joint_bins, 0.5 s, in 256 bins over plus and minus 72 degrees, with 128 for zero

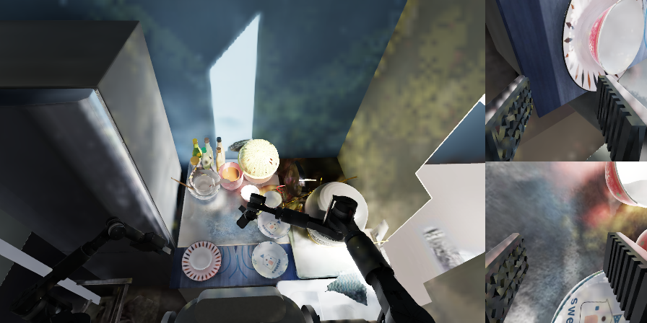R joints -22 90 8 -70 37 78 24, 602 -64 110, 51 0 -86, 63 -68 37, 46. L joints 41 44 -34 -103 -91 77 -35, 405 335 133, -9 -55 -83, -14 -82 56, 39. Camera -48 8 1262, 66 -4 -75, -5 -100 1

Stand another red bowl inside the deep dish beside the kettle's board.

124 126 136 154 131 91 94 150 129 129 126 128 129 129 128 126
